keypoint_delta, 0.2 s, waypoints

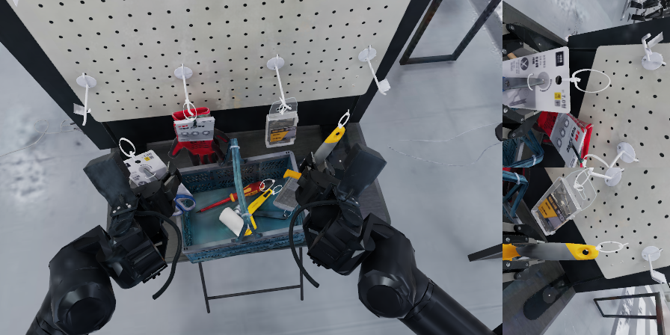R 127 633 303, 2 52 86, 91 35 -23, 22. L -192 632 277, -13 57 81, 93 -21 30, 74. Camera 920, 0 91 42, 100 0 0

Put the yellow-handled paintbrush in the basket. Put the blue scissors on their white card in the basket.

R480529501503520487481515489 L530511509497513489527520491
